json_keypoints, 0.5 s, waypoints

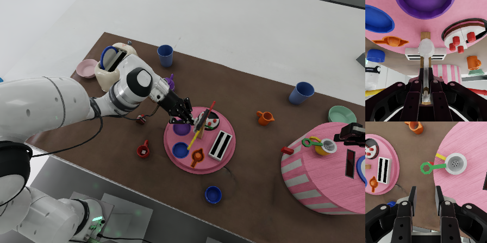R 484 -342 350, 22 24 -94, 7 -97 -23, 30. L 489 90 131, -10 -77 -64, 99 -13 1, 10. Camera 151 -4 859, 40 16 -90, 36 -93 -1
{"right": {"points": [457.3, -370.5, 463.9, 482.4, -317.6, 356.2, 485.7, -365.7, 344.8]}, "left": {"points": [500.9, 182.2, 207.1, 504.0, 88.4, 130.9, 474.3, 92.3, 130.7]}}

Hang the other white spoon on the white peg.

{"right": {"points": [456.4, -371.6, 462.9, 481.5, -317.6, 355.9, 485.0, -365.3, 344.0]}, "left": {"points": [501.9, 184.8, 207.1, 511.9, 90.1, 130.9, 468.6, 95.8, 130.7]}}
